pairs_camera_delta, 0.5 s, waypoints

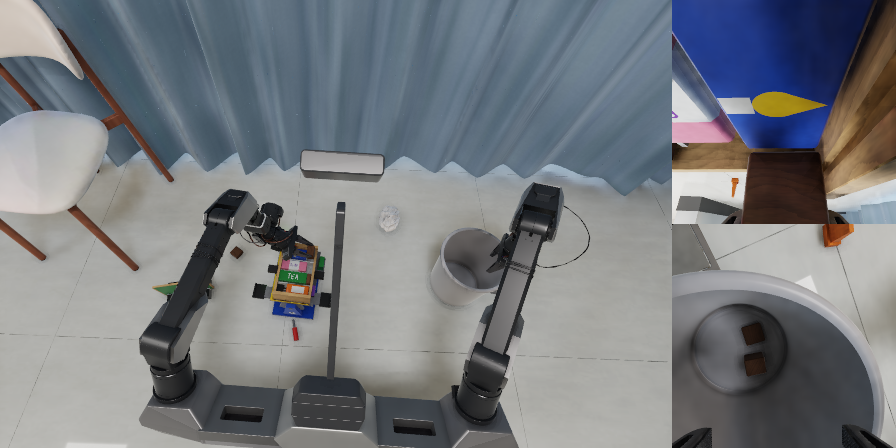R 485 118 1088, -28 54 80, -44 66 -60, 65. L -93 91 1211, 81 36 45, 12 -86 49, 36. Camera 1284, 2 -49 -87

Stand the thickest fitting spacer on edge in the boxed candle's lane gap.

R: grip=+1 | L: position x=-1 y=+1 z=+2 rotation rx=+0.2 ry=-0.6 rz=+0.3 grip=-36
